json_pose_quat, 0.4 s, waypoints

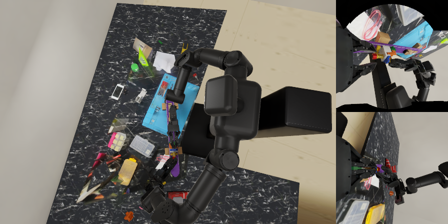R 204 221 127, -27 93 -26, 96 28 0, 8. L 186 302 99, -43 -82 -38, -51 -13 85, 43. Camera 245 211 1259, 4 -19 -98, -98 -21 0
{"right": {"position": [0.204, 0.221, 0.127], "rotation": [0.486, -0.476, -0.634, -0.369], "gripper": 0.008}, "left": {"position": [0.186, 0.302, 0.099], "rotation": [0.557, 0.751, -0.355, -0.021], "gripper": 0.043}}

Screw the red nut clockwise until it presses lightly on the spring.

{"right": {"position": [0.205, 0.221, 0.127], "rotation": [0.485, -0.481, -0.630, -0.369], "gripper": 0.000}, "left": {"position": [0.184, 0.304, 0.095], "rotation": [0.559, 0.751, -0.351, -0.030], "gripper": 0.044}}
